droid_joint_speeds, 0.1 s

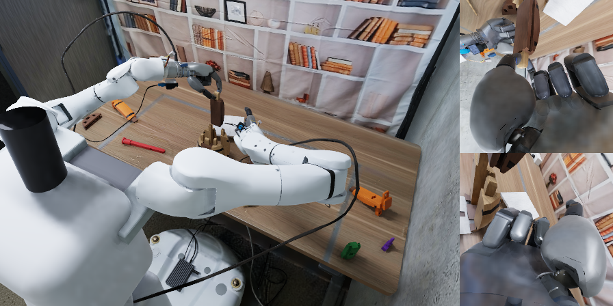R joints 24 -60 -114 -122 137 27 -31, 614 -71 196, 62 78 9, -14 0 99, 52, tips -67 -133 233, -64 -197 232, -28 -136 138, -7 -141 132, 7 -152 120. L joints 27 48 32 -134 18 37 -34, 533 10 315, 1 -50 -87, 100 1 1, 9, tips -59 157 216, -60 177 217, -32 148 126, -15 158 120, 5 162 111. Camera -231 -439 965, 60 31 -73, 46 -89 0

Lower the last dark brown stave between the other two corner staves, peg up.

[0.00, 0.00, 0.00, 0.00, 0.00, 0.00, 0.00, 0.42, 0.000, 0.000, 0.000, 0.000, 0.000, 0.000, 0.000, 0.000, 0.000, 0.000, 0.000, 0.000, 0.000, 0.000, 0.000, 0.25, 0.00, 0.11, -0.27, 0.33, 0.30, 0.37, 1.00, 0.000, 0.000, 0.000, 0.000, 0.000, 0.000, 0.000, 0.000, 0.000, 0.000, 0.000, 0.000, 0.000, 0.000, 0.000]
